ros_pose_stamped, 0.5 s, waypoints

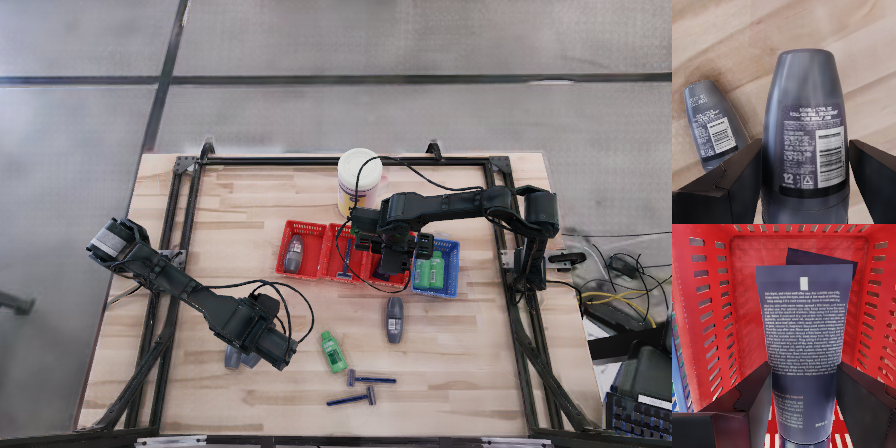R 66 -125 60, 1 -1 -100, 15 99 -1, 31. L -164 189 91, 0 0 -100, -43 -90 0, 44. Camera -302 3 1050, 41 1 -91, 0 -100 -1
right_pose: {position: {x: 0.0655, y: -0.1247, z: 0.0597}, orientation: {x: 0.076, y: 0.997, z: -0.003, w: 0.004}}
right_gripper: {position: 0.0311}
left_pose: {position: {x: -0.1644, y: 0.1892, z: 0.0912}, orientation: {x: -0.975, y: 0.223, z: -0.001, w: 0.002}}
left_gripper: {position: 0.0435}

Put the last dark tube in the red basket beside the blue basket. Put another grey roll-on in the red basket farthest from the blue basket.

right_pose: {position: {x: 0.0654, y: -0.1244, z: 0.0523}, orientation: {x: 0.072, y: 0.997, z: -0.003, w: 0.004}}
right_gripper: {position: 0.0461}
left_pose: {position: {x: -0.1643, y: 0.1891, z: 0.0911}, orientation: {x: -0.975, y: 0.223, z: -0.001, w: 0.002}}
left_gripper: {position: 0.0290}
